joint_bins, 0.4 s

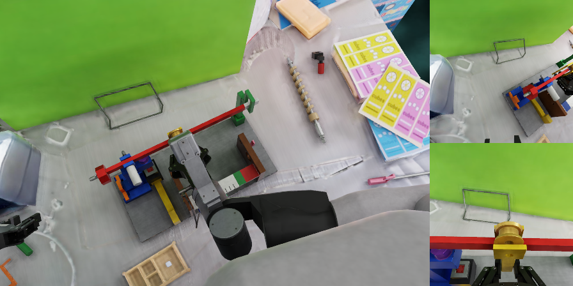R joints 21 18 -79 -97 51 6 -69, 401 44 126, 85 12 -51, 15 -99 1, 16. L joints -91 110 111 -120 -81 42 -18, 320 348 243, 42 -40 -82, -33 -90 27, 37. Camera 117 64 928, 32 -11 -94, -32 -95 0

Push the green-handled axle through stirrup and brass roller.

123 128 137 119 124 139 128 0 128 128 128 128 128 128 128 134
